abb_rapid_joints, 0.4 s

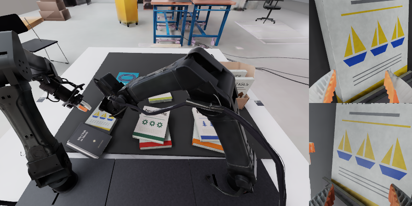R joints 66 124 87 -12 0 71, 271 204 87, 33 57 -75, -6 -78 -62, 46. L joints 26 116 76 -69 35 48, 307 320 73, -1 -62 -78, -30 -75 60, 41. Camera -132 -9 539, 72 0 -70, 0 -100 0
T_ROB_R: MoveAbsJ [65.7,123.7,86.8,-12.2,0.2,70.7], vmax, fine, tool0;
T_ROB_R: g_MoveTo 45.7;
T_ROB_L: MoveAbsJ [25.9,115.8,76.5,-68.6,35.0,48.1], vmax, fine, tool0;
T_ROB_L: g_MoveTo 40.6;

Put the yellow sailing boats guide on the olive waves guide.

T_ROB_R: MoveAbsJ [63.7,127.2,86.4,-13.1,0.5,67.9], vmax, fine, tool0;
T_ROB_R: g_MoveTo 46.5;
T_ROB_L: MoveAbsJ [23.7,120.8,78.6,-64.1,33.0,43.9], vmax, fine, tool0;
T_ROB_L: g_MoveTo 40.9;
